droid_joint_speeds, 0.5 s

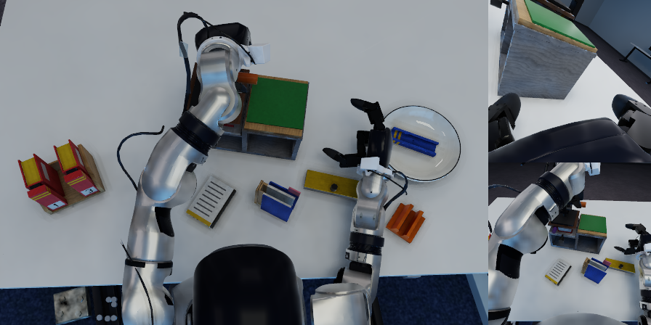R joints -9 -21 -14 -1 -5 7 0, 368 -208 92, 62 76 -19, 74 -48 48, 97, tips -19 25 128, -22 137 126, -49 43 59. L joints -104 11 -55 56 13 43 -46, 411 -10 221, -8 -28 -96, 98 -19 -3, 49, tips 10 53 128, 12 112 136, 46 40 57. Camera 1 0 849, 36 -1 -93, -2 -100 0

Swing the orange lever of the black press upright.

[0.00, 0.00, 0.00, 0.00, 0.00, 0.00, 0.00, 0.00, 0.000, 0.000, 0.000, 0.000, 0.000, 0.000, 0.000, 0.000, 0.000, 0.08, -0.01, 0.00, -0.12, 0.01, 0.12, 0.06, 0.53, 0.000, 0.000, 0.000, 0.000, 0.000, 0.000, 0.000, 0.000, 0.000]
